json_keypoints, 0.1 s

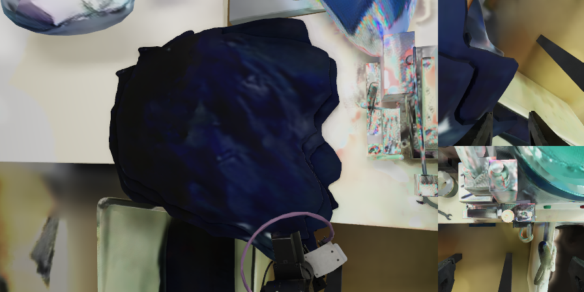R 271 -279 316, 48 1 -88, 0 -100 -1, 90. L 222 286 72, 0 0 -100, -82 -58 0, 27. Camera 440 191 875, 7 38 -92, 2 -93 -38
{"right": {"points": [214.0, -280.3, 421.6, 271.1, -224.2, 316.7, 271.1, -333.8, 315.3]}, "left": {"points": [221.8, 286.0, 192.2, 202.6, 272.7, 72.2, 241.1, 299.7, 72.2]}}

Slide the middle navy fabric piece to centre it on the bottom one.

{"left": {"points": [221.6, 286.3, 168.1, 202.1, 272.4, 48.1, 241.3, 299.9, 48.1]}}
